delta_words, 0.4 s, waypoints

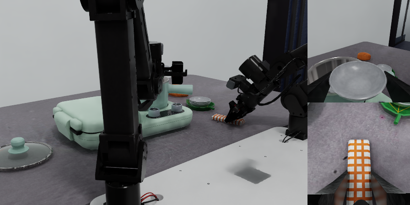R 249 347 1036, -51 77 38, 60 0 80, 33. L 9 168 942, 12 2 99, 99 0 -12, 77. Camera 361, 0 27 96, 100 0 0

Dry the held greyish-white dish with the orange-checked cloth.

R left 1 away 1 tipaway 1 open 24 L right 0 close 12
